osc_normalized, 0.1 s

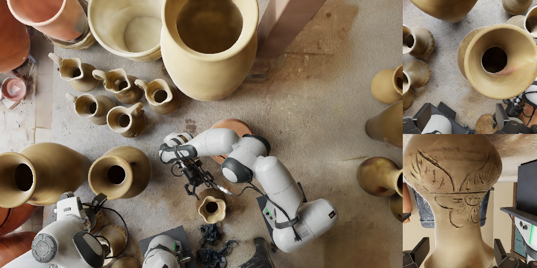R 168 15 162, -97 -22 -1, 22 -97 4, 89. L 321 382 558, 4 -3 -100, 63 -78 5, 89. Camera 410 -59 1612, 4 0 -100, -35 -94 -1

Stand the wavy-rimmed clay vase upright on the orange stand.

[0.000, 0.000, 0.000, 0.000, 0.000, 0.000, -1.00, 0.000, 0.000, 0.000, 0.000, 0.000, 0.000, -1.00]
